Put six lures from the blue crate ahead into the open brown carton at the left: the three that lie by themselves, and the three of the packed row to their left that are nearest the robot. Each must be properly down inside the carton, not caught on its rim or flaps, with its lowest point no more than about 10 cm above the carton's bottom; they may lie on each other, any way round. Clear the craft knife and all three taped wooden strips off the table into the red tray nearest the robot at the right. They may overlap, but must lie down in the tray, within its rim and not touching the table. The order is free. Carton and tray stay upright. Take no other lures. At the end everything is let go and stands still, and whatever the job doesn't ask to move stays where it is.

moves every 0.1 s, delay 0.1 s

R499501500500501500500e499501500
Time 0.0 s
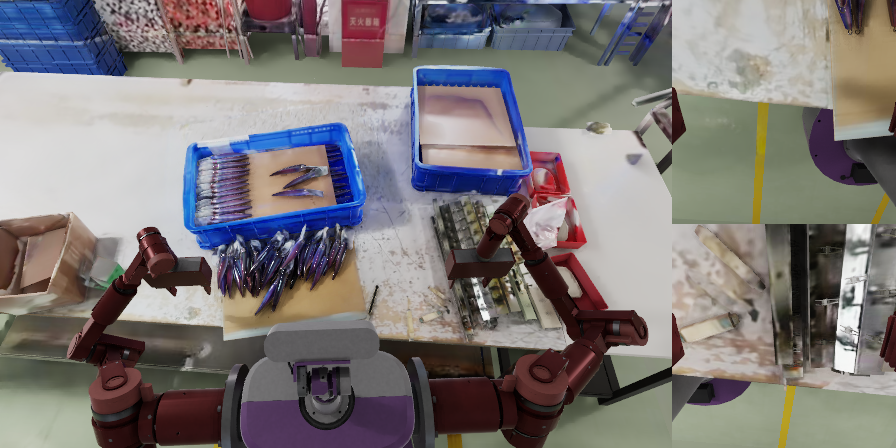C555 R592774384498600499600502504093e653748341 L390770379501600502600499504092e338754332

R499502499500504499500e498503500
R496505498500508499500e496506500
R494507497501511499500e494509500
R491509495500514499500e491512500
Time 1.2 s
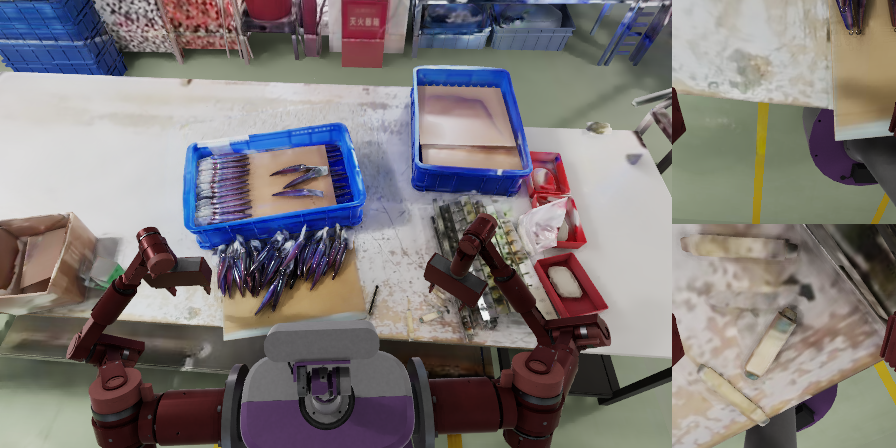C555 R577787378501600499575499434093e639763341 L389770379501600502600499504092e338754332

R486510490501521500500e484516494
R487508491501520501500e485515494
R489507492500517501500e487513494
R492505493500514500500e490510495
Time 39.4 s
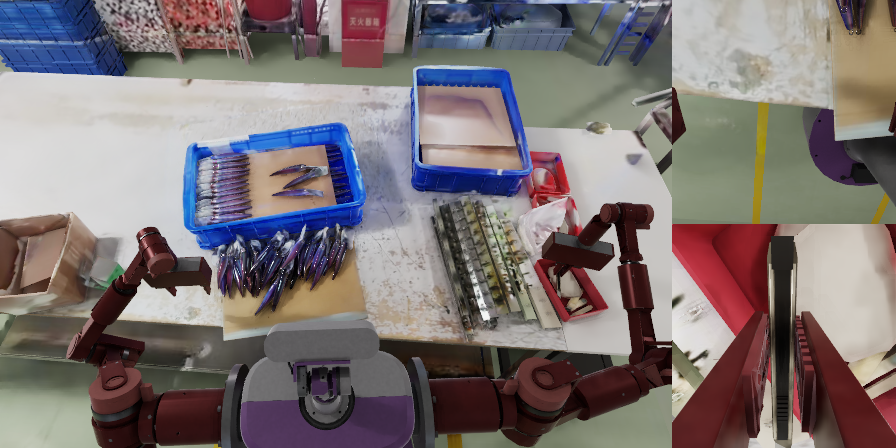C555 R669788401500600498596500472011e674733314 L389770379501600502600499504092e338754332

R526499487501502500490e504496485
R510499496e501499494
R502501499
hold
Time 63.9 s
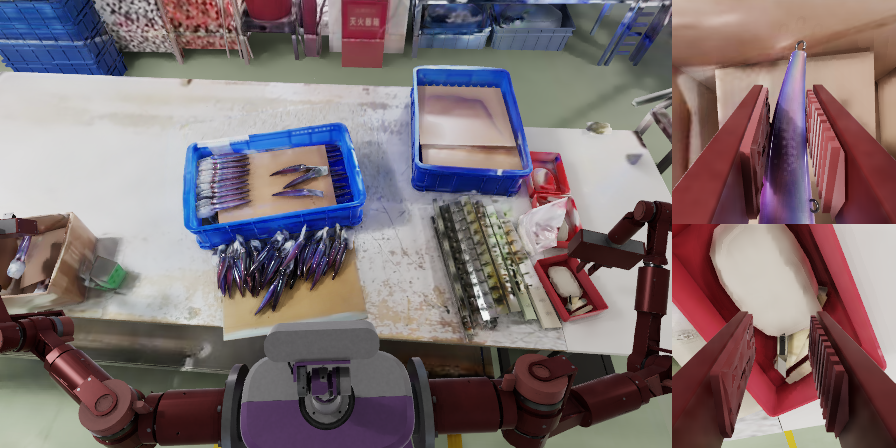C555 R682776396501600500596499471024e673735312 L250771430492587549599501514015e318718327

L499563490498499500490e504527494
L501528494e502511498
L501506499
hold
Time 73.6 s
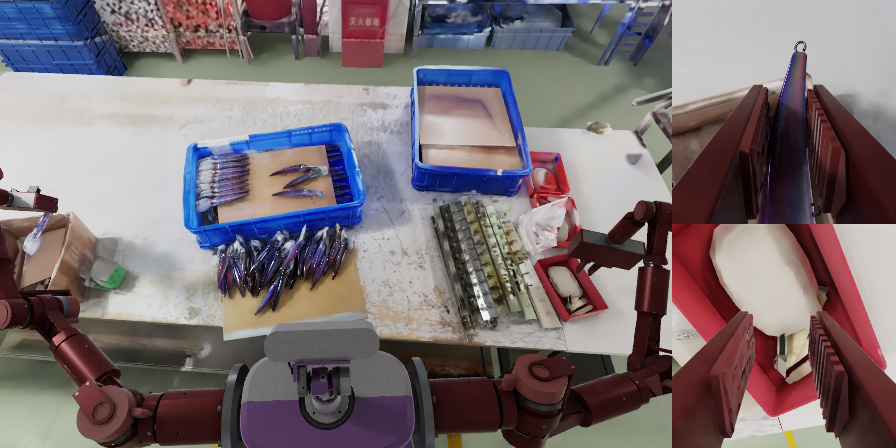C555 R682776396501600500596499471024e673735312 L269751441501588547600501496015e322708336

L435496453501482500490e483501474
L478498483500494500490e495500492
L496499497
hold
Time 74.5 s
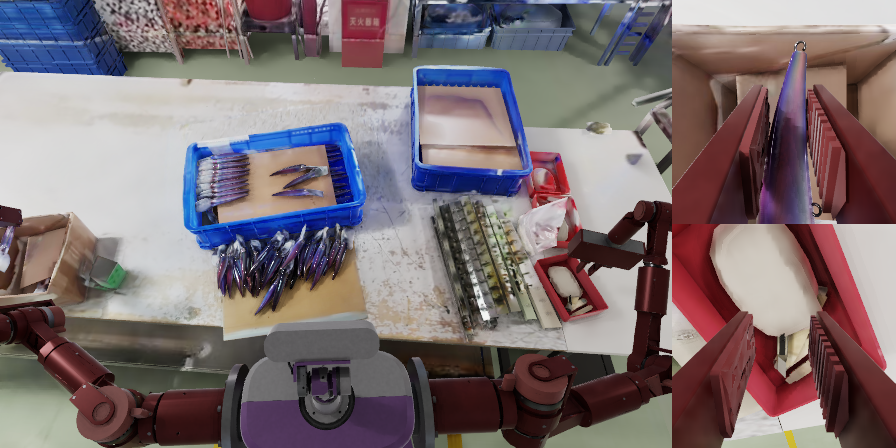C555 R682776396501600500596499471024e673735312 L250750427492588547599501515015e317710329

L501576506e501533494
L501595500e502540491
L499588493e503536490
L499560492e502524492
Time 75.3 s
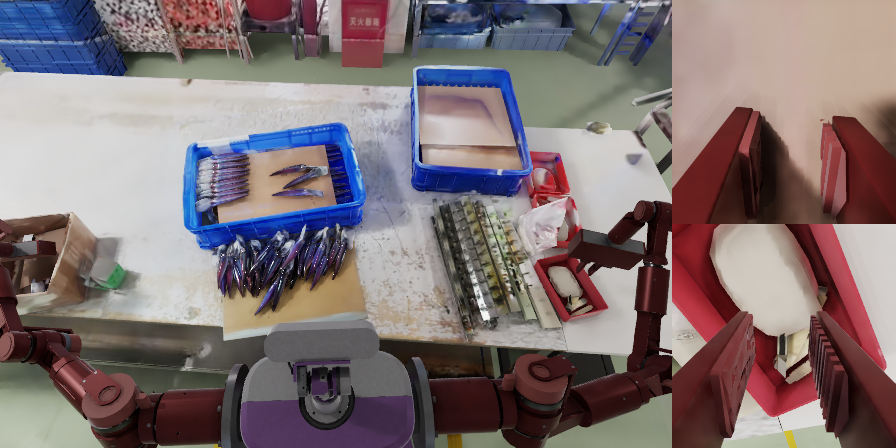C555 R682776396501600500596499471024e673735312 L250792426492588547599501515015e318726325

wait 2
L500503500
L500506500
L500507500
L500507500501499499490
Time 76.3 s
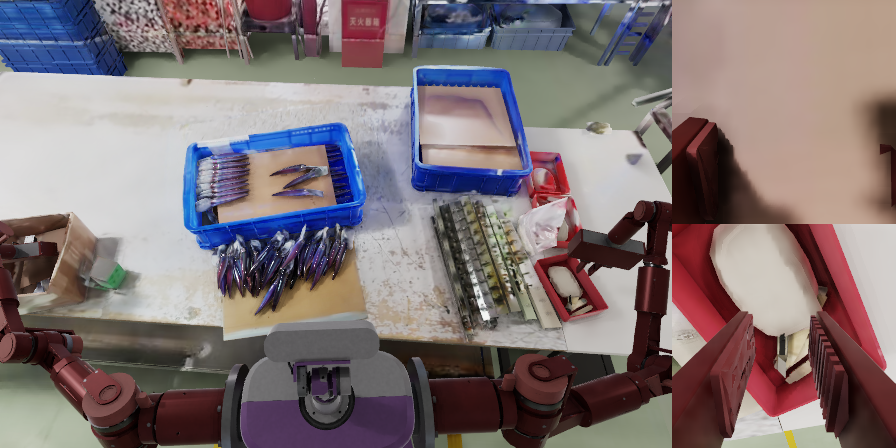C555 R682776396501600500596499471024e673735312 L250794427492587548599500516035e318727325

hold
hold
L500493500
L500486500
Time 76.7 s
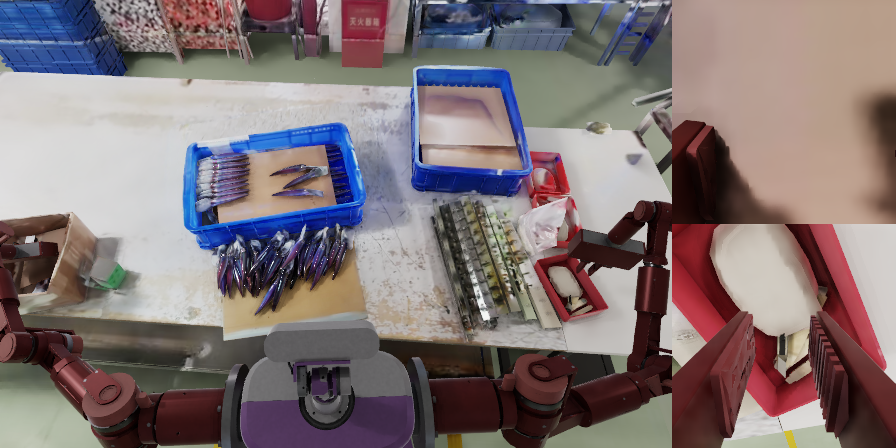C555 R682776396501600500596499471024e673735312 L250794427492587548599500516035e318727325

L499467500
L499451499
L499446500
L499444500
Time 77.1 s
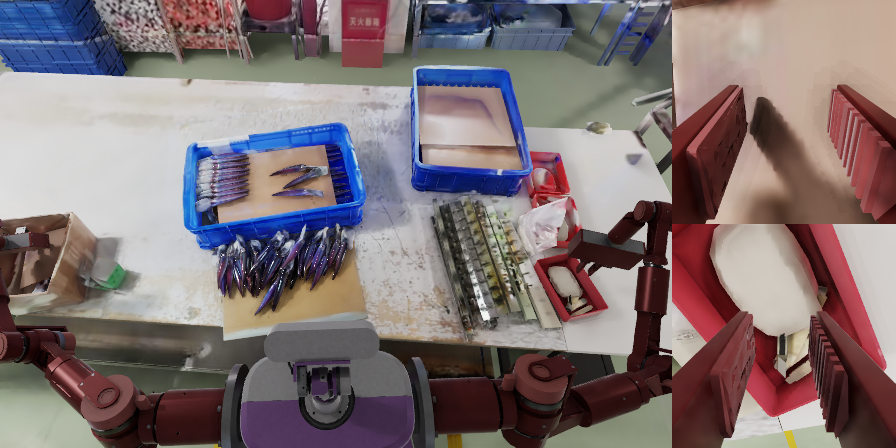C555 R682776396501600500596499471024e673735312 L250779427493588548599500516035e317722324

L500455500502508501524
L499465501503516502524
L500469501503518501506
L502468502503518500500
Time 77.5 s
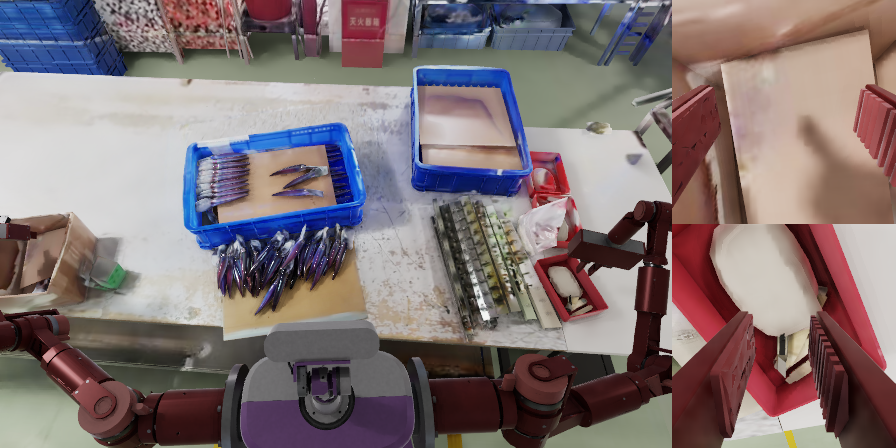C555 R682776396501600500596499471024e673735312 L249763426498587550600502500060e317712329

L502479503502509500500
L504490504
L501498501
hold
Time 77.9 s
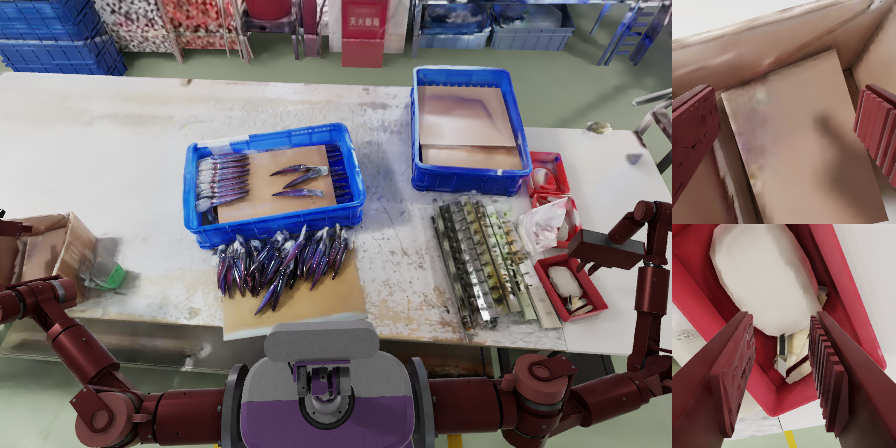C555 R682776396501600500596499471024e673735312 L251756427504586552599503488060e323700339

hold
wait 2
L510497512500503501500e504500505
L539492543501510504500e515501517
L583487581502519507500e529505531
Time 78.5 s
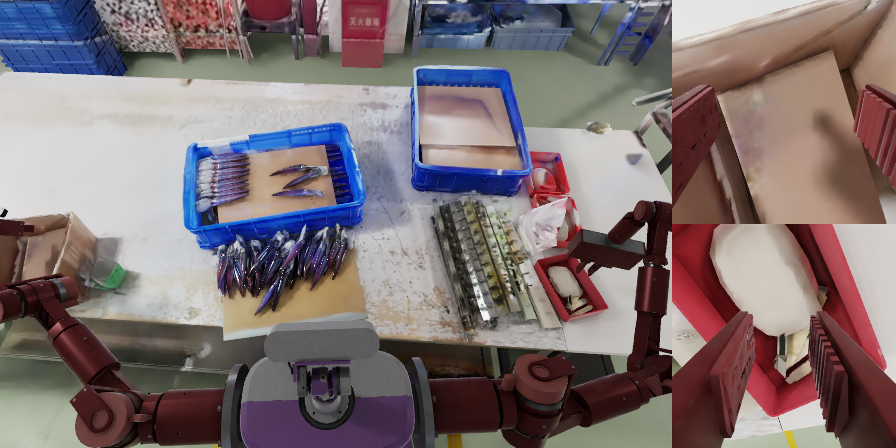C555 R682776396501600500596499471024e673735312 L252756428504586551599503487060e324700340

L633489607503528509500e544509542
L591496567502519506500e528508525
L618503564502522505500e536510527
L694511579503535506500e559516538
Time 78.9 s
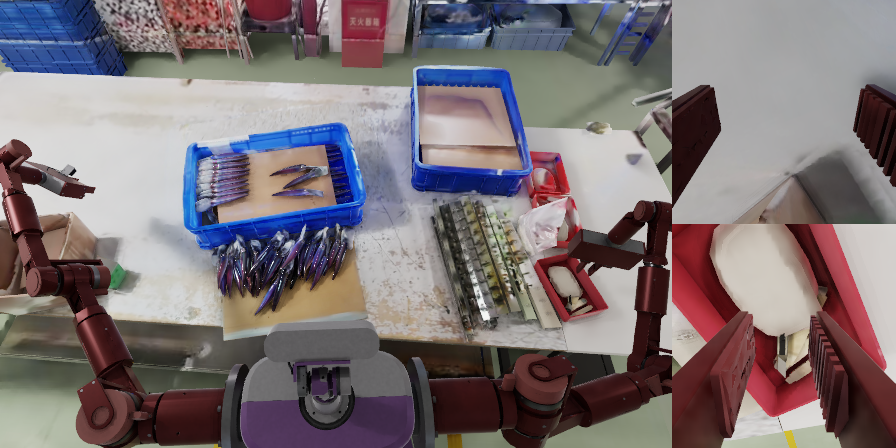C555 R682776396501600500596499471024e673735312 L291750464512584553590514458060e337702354

L647509553502526503500e544512526
L653519528501525501500e545514521
L610514517501518501500e531511513
L661520504501526499500e547516516
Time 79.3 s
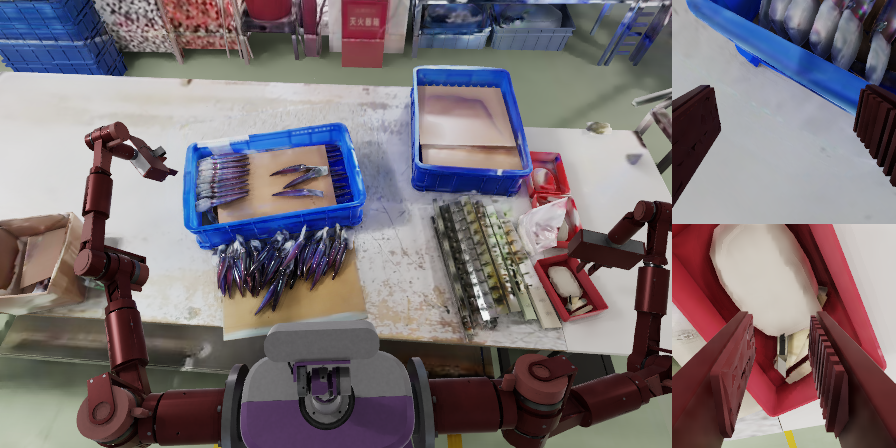C555 R682776396501600500596499471024e673735312 L361756490528584547563521425060e358708367

L606516499500517500500e532511510
L640521483499522498500e545513511
L673527465499528497500e554518510
L614516471499519498500e536511505
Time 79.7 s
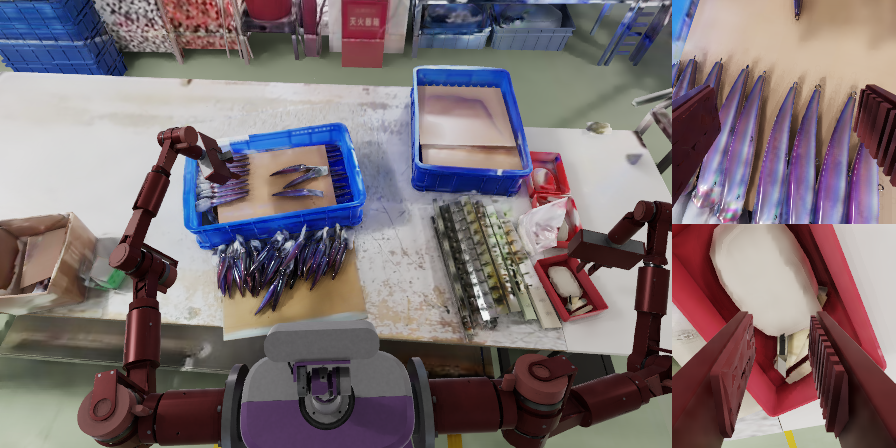C555 R682776396501600500596499471024e673735312 L420764489544583535536520409060e374713373

L578512472499513499500e524509502
L566511474500511498500e520508501
L537505485500506499500e510505500
L504502498
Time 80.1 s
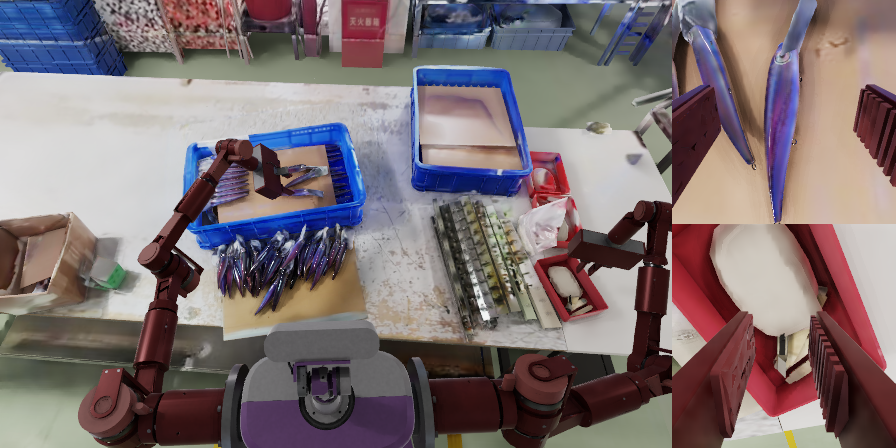C555 R682776396501600500596499471024e673735312 L456769478552582524516519403060e387718375

hold
hold
hold
L503504502500499498500
L505509504500498497500
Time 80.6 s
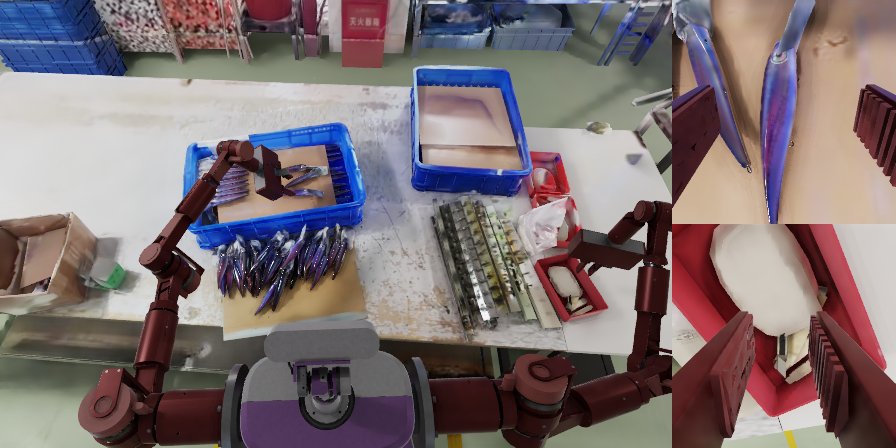C555 R682776396501600500596499471024e673735312 L456770478552582525517518403060e387718375

L506511505500497497500
L507511505501497497500
L507510505501497497500
L507511505500497497500
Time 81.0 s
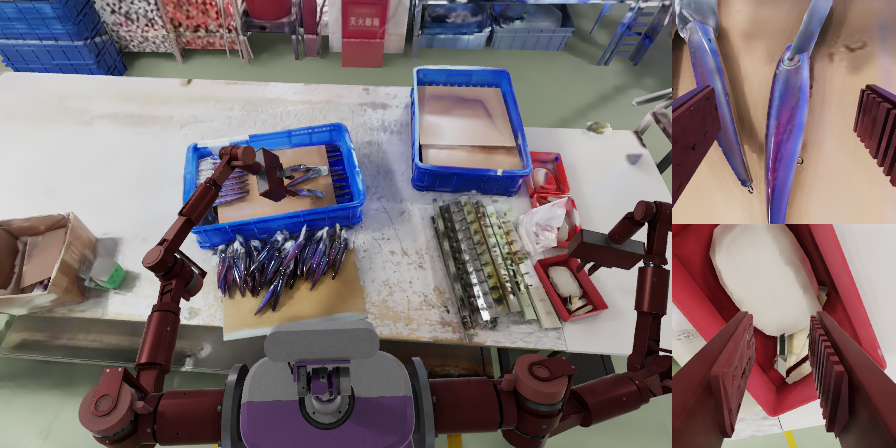C555 R682776396501600500596499471024e673735312 L458774481554579528522519404060e388721374

L504513502
L501514500
L500514500
L500514500
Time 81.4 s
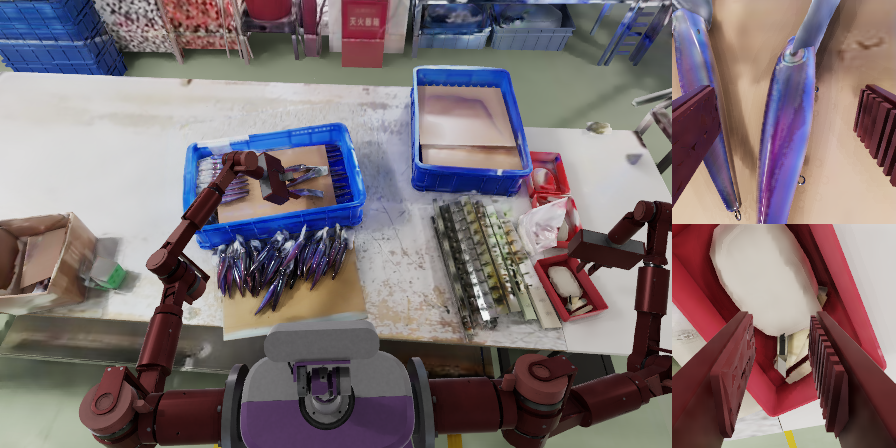C555 R682776396501600500596499471024e673735312 L460779482555578529524519405060e390724374

L500510500
L500508500
L501506500
L501506500
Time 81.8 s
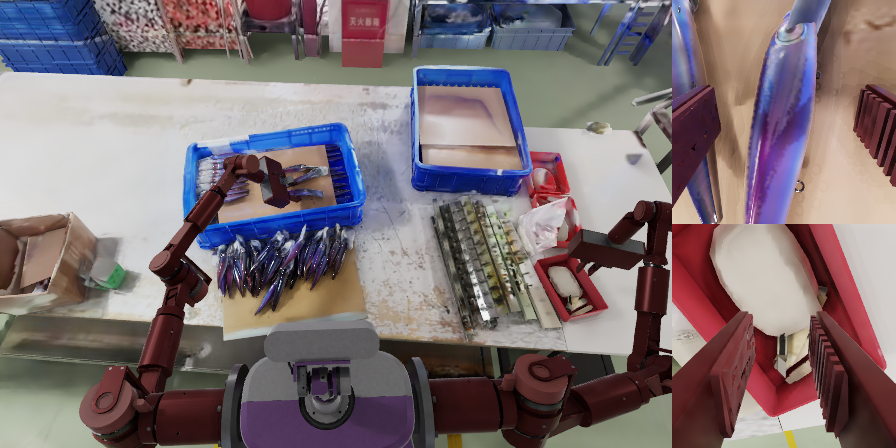C555 R682776396501600500596499471024e673735312 L459784482555578529524519405060e391726373

L500505500500501500460
L500504499500500500460
L501502499500500500462
L500501500500500500473
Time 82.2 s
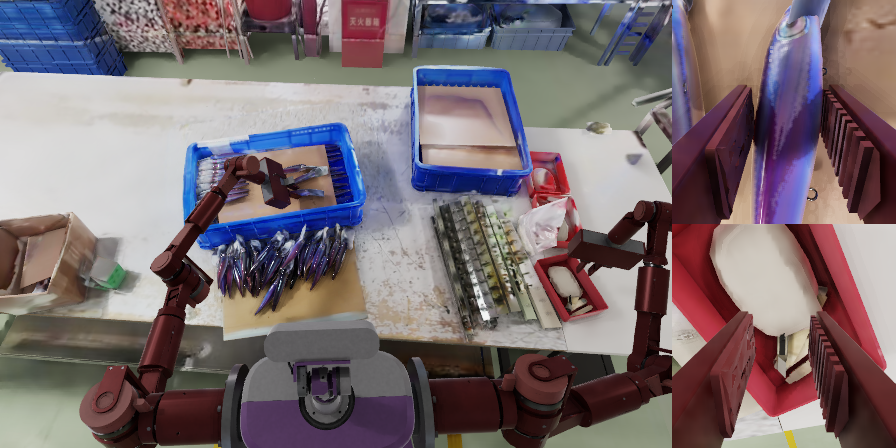C555 R682776396501600500596499471024e673735312 L460785482556578529524519405028e391726373

L500494500500500500473
L500486500500500500473
L497477499
L493471499
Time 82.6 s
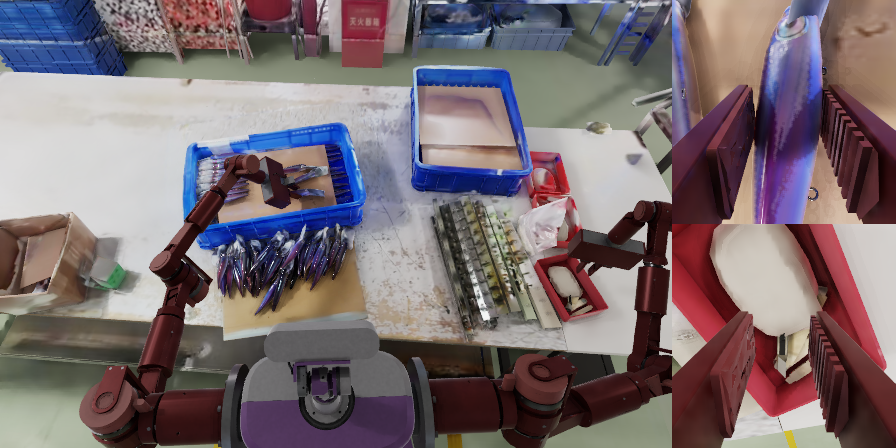C555 R682776396501600500596499471024e673735312 L460782481556578528524518405028e390725373

L491461500
L491450500
L480457496499492499490
L468465492499484498490
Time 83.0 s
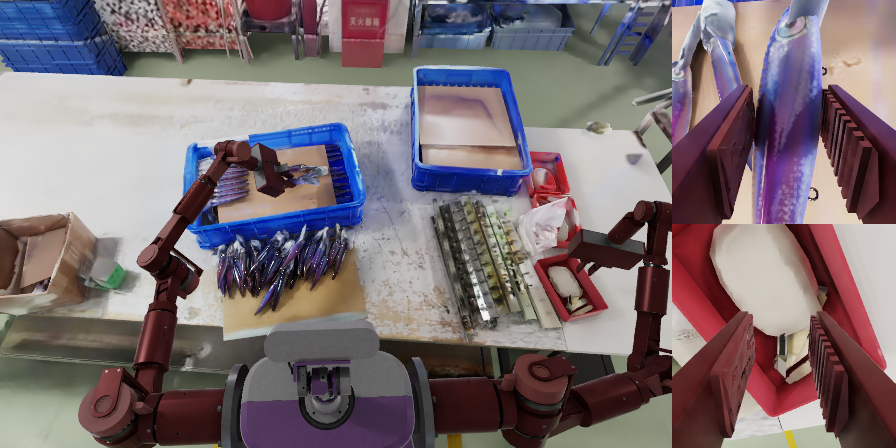C555 R682776396501600500596499471024e673735312 L456764481555578530526518405028e383719374

L463471490499483499490
L460473491498482499490
L477484496499490499490
L493495500
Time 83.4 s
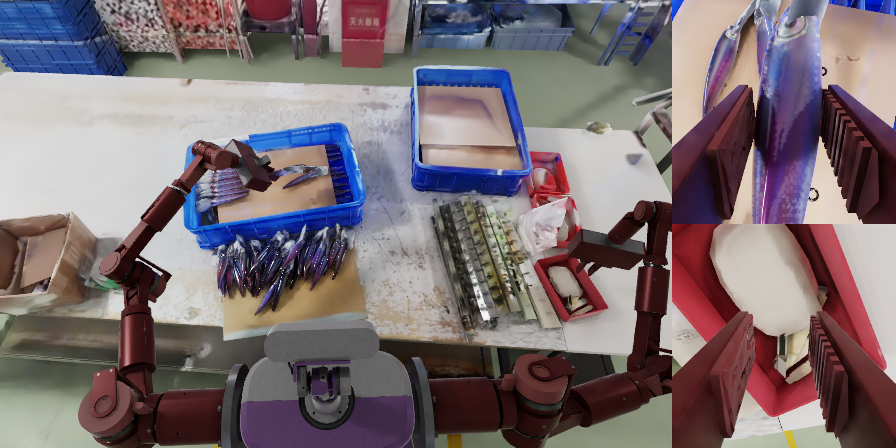C555 R682776396501600500596499471024e673735312 L443752476549578540549514414028e365718369

hold
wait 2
L487501503500498500490e494502497
L450502510499491499490e479506491
L401505515497483497490e461512480
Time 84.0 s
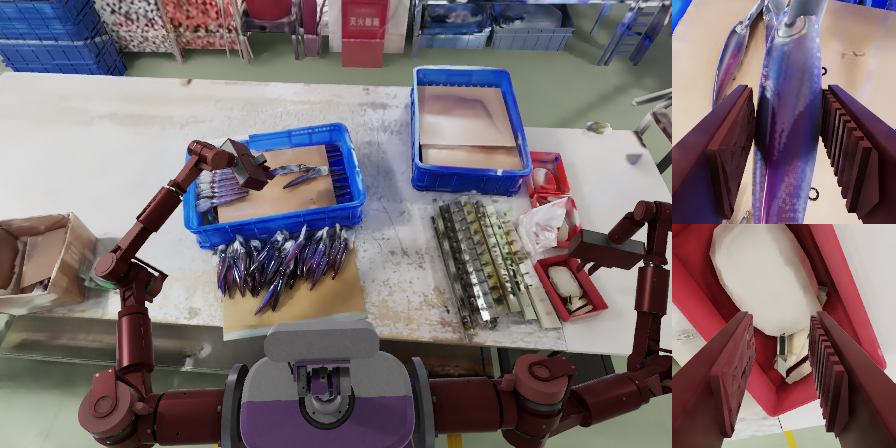C555 R682776396501600500596499471024e673735312 L437752477547577542552514416028e360718367

L356508512495476496490e446515469
L318511500494470496490e436516456
L386506495497481498490e461509471
L376506481497479498490e460509464
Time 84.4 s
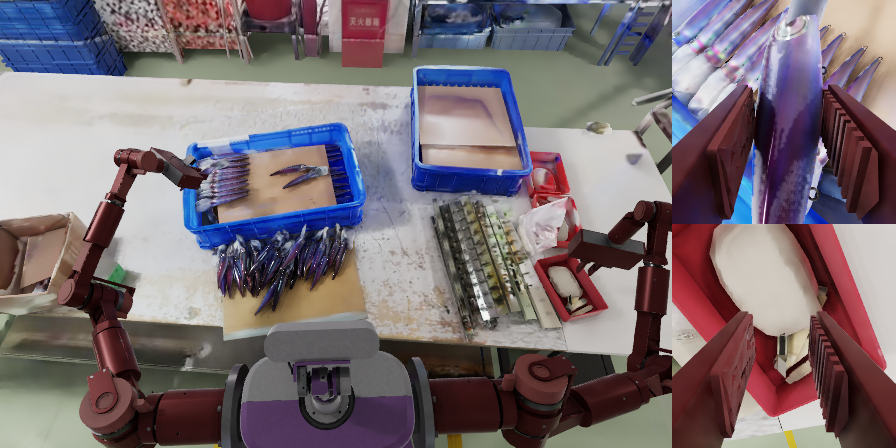C555 R682776396501600500596499471024e673735312 L378755478535578552578506438028e340724353

L317506456495469497490e444510442
L373505465497479499490e463504459
L380501451498479499490e466502455
L338495419497470499490e458500437
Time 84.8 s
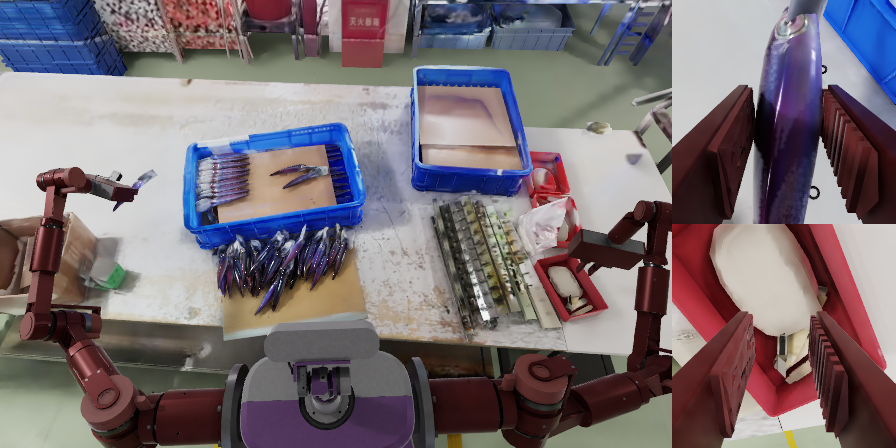C555 R682776396501600500596499471024e673735312 L322756462519580557594501467028e324726335

L385496439497479500490e472498456
L408491438498483500490e479495460
L393485419498478500490e477493450
L401483419499479501490e480492452
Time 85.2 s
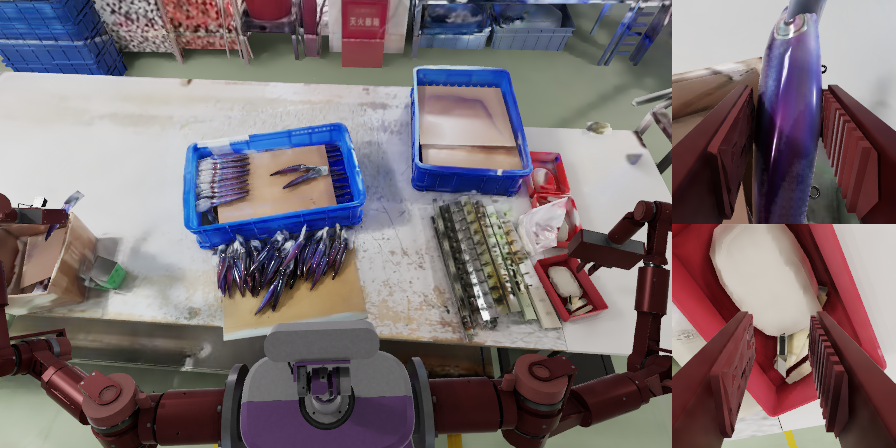C555 R682776396501600500596499471024e673735312 L272752431501582558600500500027e314725315

L446489450499489501490e489495471
L480496480499496501490e496497489
L497499497
hold
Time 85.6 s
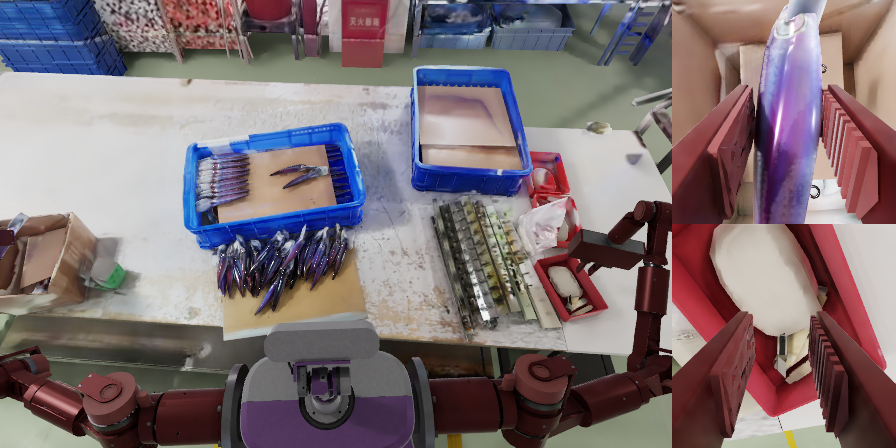C555 R682776396501600500596499471024e673735312 L252749412491582556599501515027e309723303

hold
hold
L500511503e501504499
L500540509501501500490e502512497
L501572511e505522494
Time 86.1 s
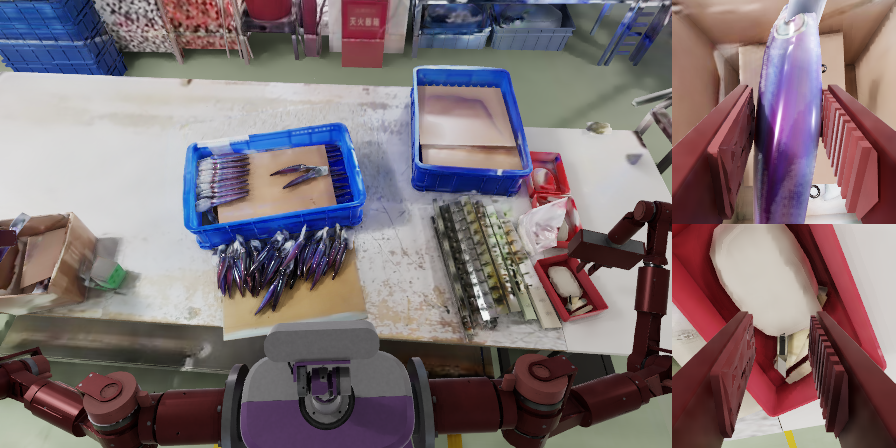C555 R682776396501600500596499471024e673735312 L252753413491582556599501515027e309725302

L501591505e506527492
L500585498e506524492
L499558494e504515494
L500526496e502506499
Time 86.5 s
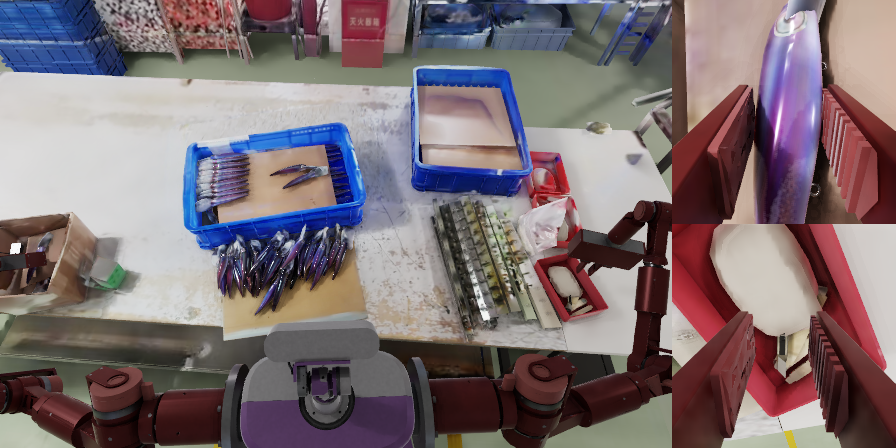C555 R682776396501600500596499471024e673735312 L252786415491582556599501514027e311734299

L500505498
hold
hold
hold
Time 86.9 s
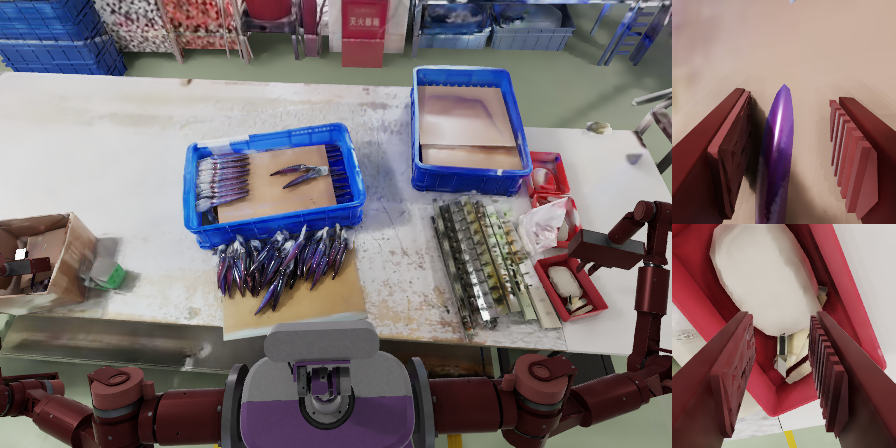C555 R682776396501600500596499471024e673735312 L252789414491582556599501514027e312735298

L500504501
L500507501499500499490
L501508500
L501507501
L500505500500500500522
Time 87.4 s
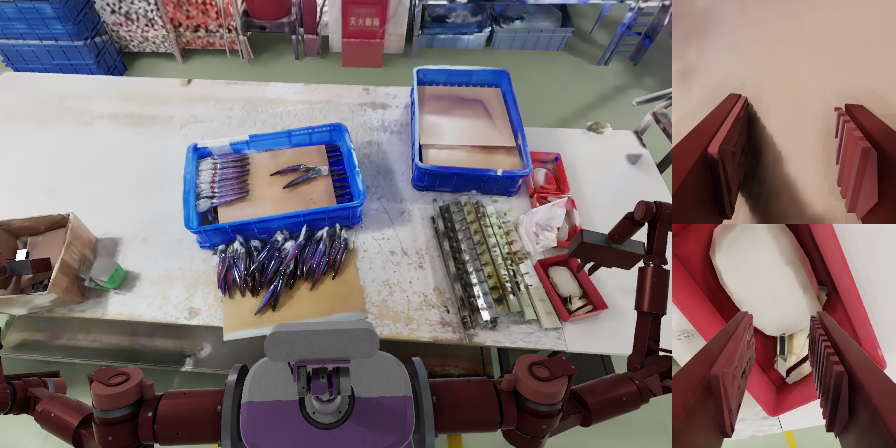C555 R682776396501600500596499471024e673735312 L251791415492582556599500514027e312736299

L500501500500500500522
L500500500500500500513
hold
hold
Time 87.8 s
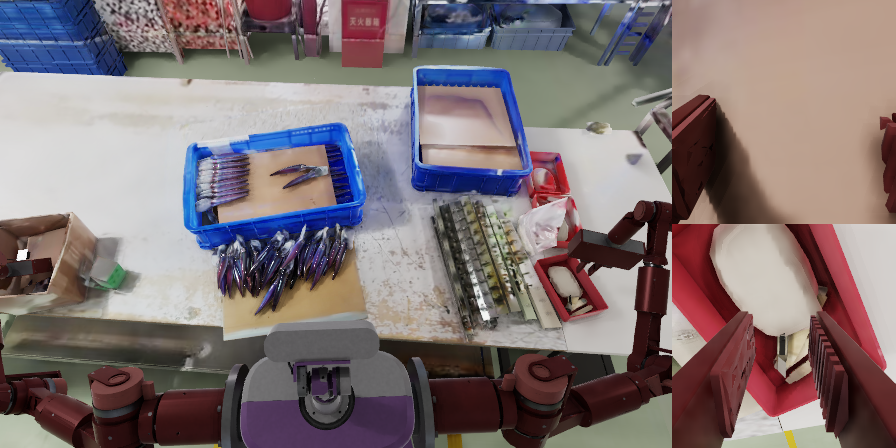C555 R682776396501600500596499471024e673735312 L251792415491582556599501514048e312736299

hold
L500493500
L500486500
L500469500
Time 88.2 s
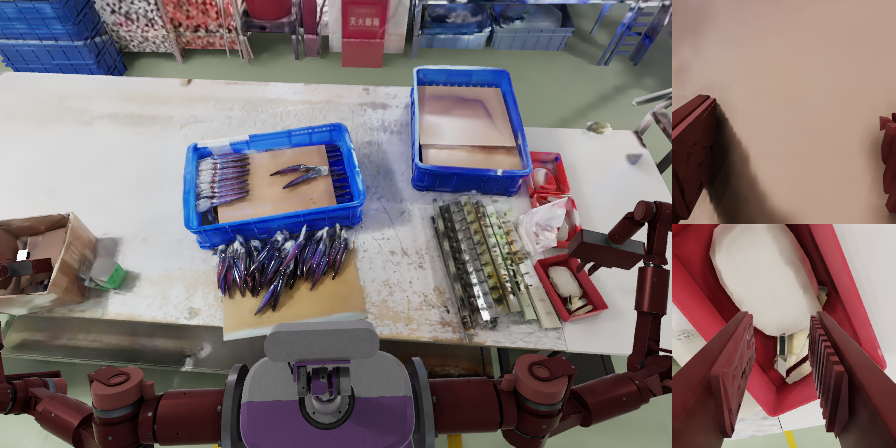C555 R682776396501600500596499471024e673735312 L251792414492582556599501514048e312736299

L500454500
L499449501
L499449501
L509454504502508500505
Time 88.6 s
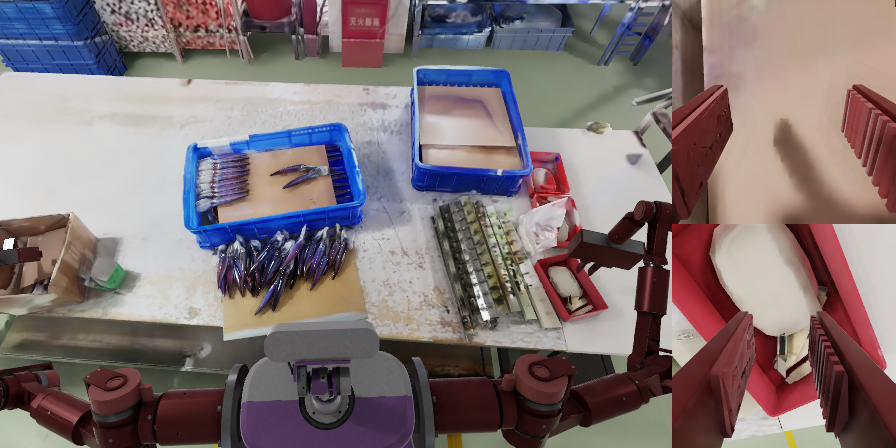C555 R682776396501600500596499471024e673735312 L252773415492583556599500514048e311731301

L518457507503516500505
L522459509504518499500
L522459509505517499500
L523458510504517499500
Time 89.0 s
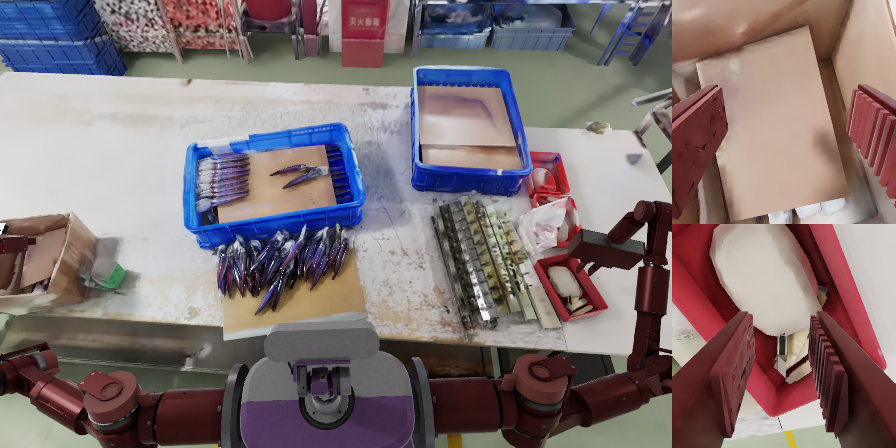C555 R682776396501600500596499471024e673735312 L259755417505580559600500492053e311725307

L523459510504518499500
L513476506503510499500
L503491502
hold
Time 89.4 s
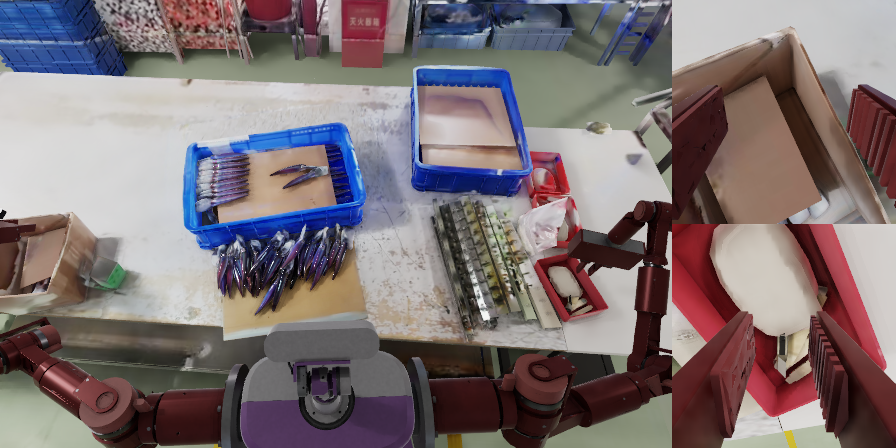C555 R682776396501600500596499471024e673735312 L266742421517577561596501473053e312720316

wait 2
L509502511e502501504
L534508539500504501500e510502519
L570516572501509501500e521504539
L610523598501512501500e533505554
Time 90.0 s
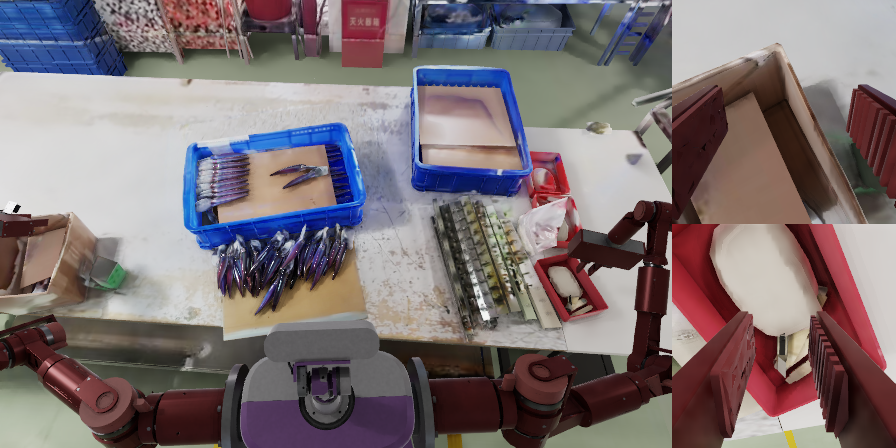C555 R682776396501600500596499471024e673735312 L276746432519578560595501469053e315720322

L648527608502515501500e546505563
L593516561502509501500e529504536
L614517557502511501500e537503538
L674526573503515500500e560502555
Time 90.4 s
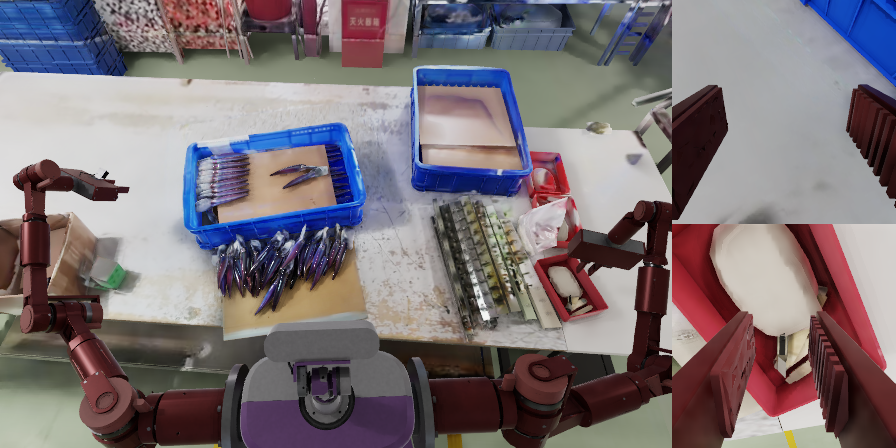C555 R682776396501600500596499471024e673735312 L323754469527576558589503454053e329722343

L625515545503512499500e543501536
L628516529503512500500e546501531
L680522528504515499500e567500539
L632514513502512499500e549500527
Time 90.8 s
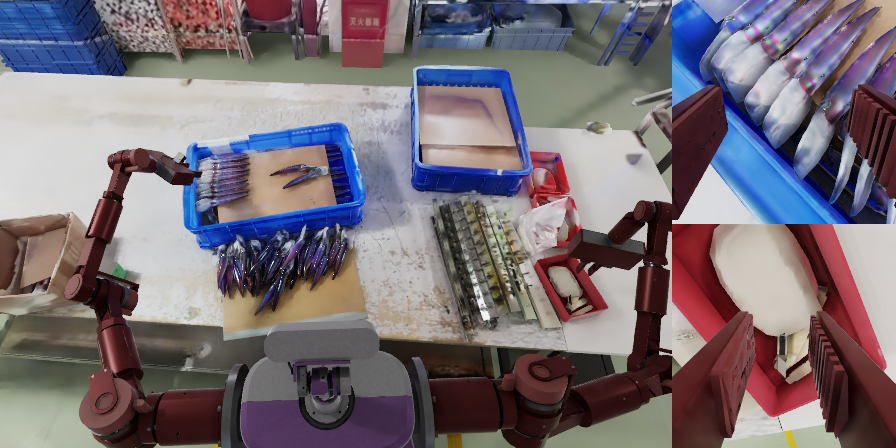C555 R682777396501600500596499471024e673735312 L385763492539573556579505438053e349723359

L609511500502510499500e543499518
L636515494503512499500e555498520
L635513484502513498500e554498517
L576508487501507499500e532499508
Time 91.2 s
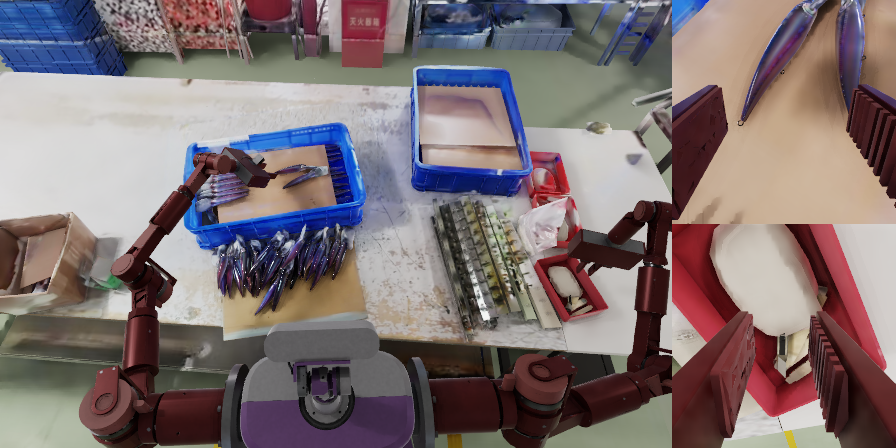C555 R682777396501600500596499471024e673735312 L442769493550571550566506425053e371722370

L527503495e511500502
L505501499
L500500500
hold
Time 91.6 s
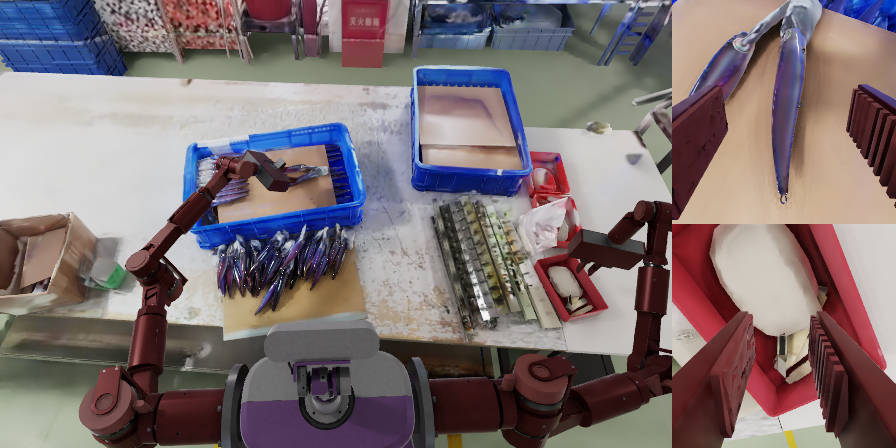C555 R682777396501600500596499471024e673735312 L454771492552570549564506423053e378722372

hold
L503503502500499500494
L505506505500498500494
L507508505
L507509505500499500500
L507508505501498500500
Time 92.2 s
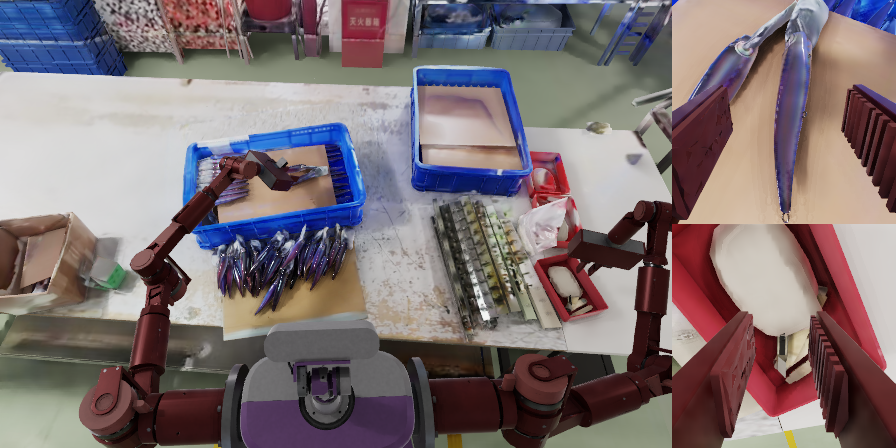C555 R682777396501600500596499471024e673735312 L456772494551570550566506425049e381722373

L507508505
L507509506500498500500
L507509505
L504511502
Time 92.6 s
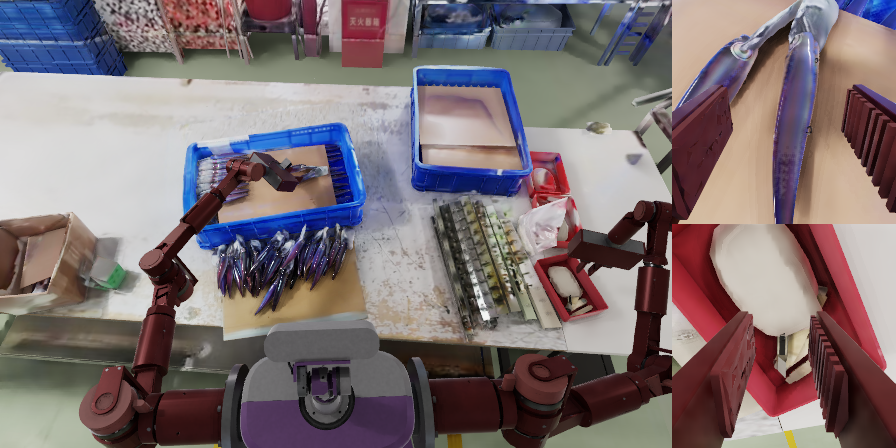C555 R682777396501600500596499471024e673735312 L459776497550570552568507427049e385724373

L501513500
L501514500
L501514500
L500511500
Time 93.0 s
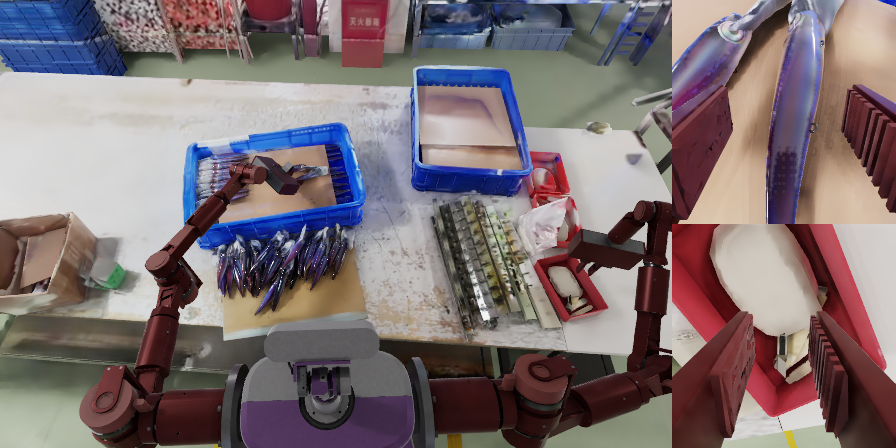C555 R682777396501600500596499471024e673735312 L459781497549570552568507427049e388726373

L500508500
L500506500
L501506499
L500504500500499500460
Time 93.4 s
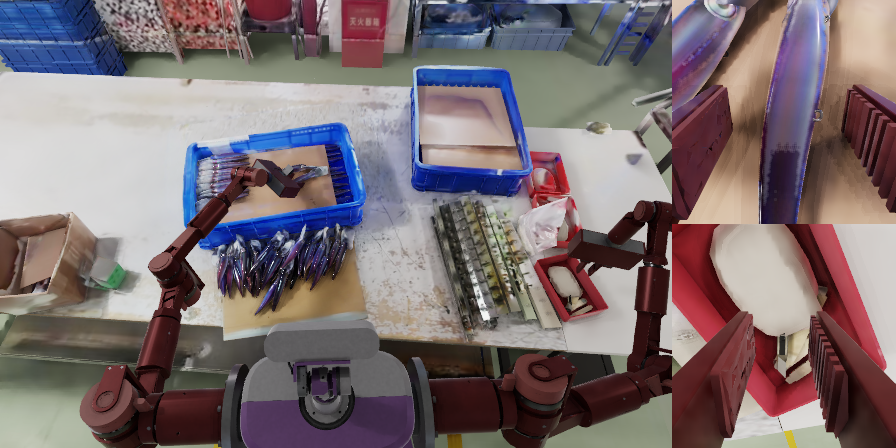C555 R682777396501600500596499471024e673735312 L459785497549570552568507427049e389727373

L500502500500499500460
L500501500500500500474
L500500500500501500480
L500493500500500500480
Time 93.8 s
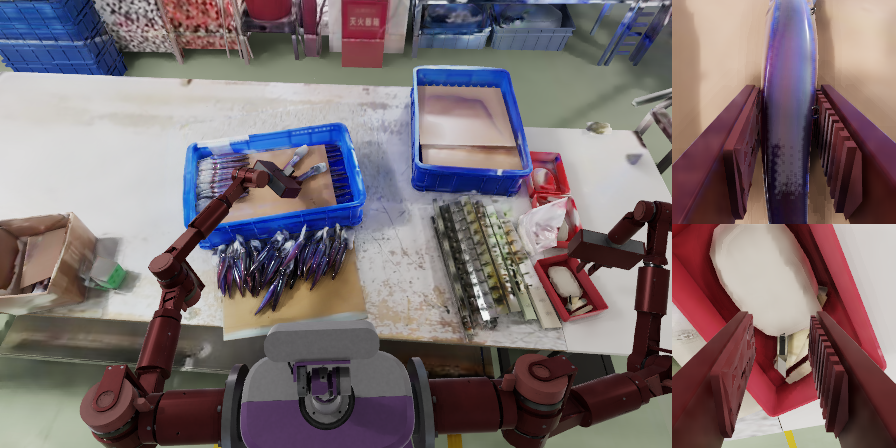C555 R682777396501600500596499471024e673735312 L460785497549569552568506427021e389727372

L500487500500500500480
L496479497
L493471495
L491459495
